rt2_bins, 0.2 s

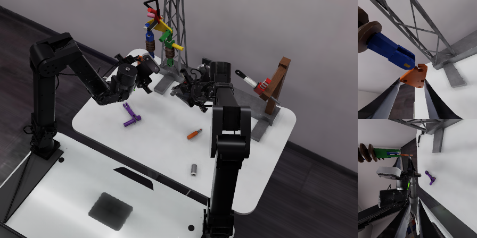R 325 4 206, 4 86 -51, -3 -51 -86, 14. L 411 191 159, 95 20 -25, -4 -71 -70, 49. Camera -399 -397 1233, 51 27 -82, 48 -88 0

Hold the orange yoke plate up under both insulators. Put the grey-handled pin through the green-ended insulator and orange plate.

0 128 128 128 128 128 128 255 128 128 128 128 128 128 232
